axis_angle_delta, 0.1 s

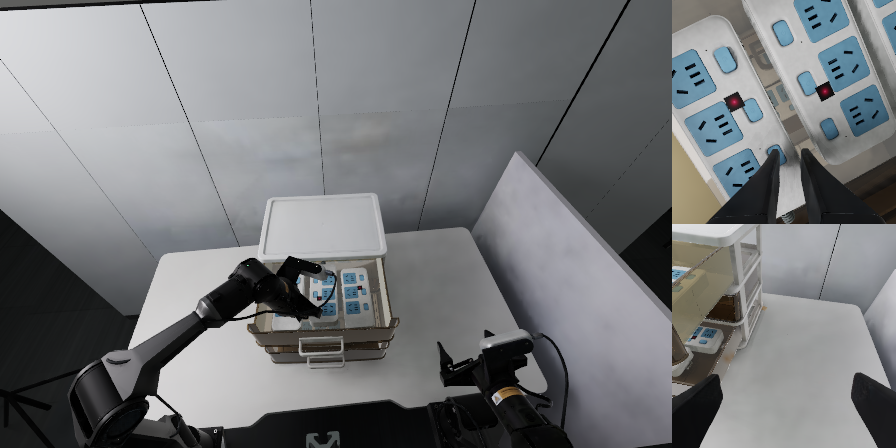R 108 -304 267, 89 5 -46, 11 -99 9, 100. L 234 49 240, 20 -22 -95, -48 -87 10, 15. Camera -118 -29 920, 67 -4 -74, -9 -100 -3

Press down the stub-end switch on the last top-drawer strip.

right position: 0.0 0.0 0.0
left position: 0.0 0.0 1.2; rotation: -0.80 -0.59 0.01 2.1; gripper: 1.4
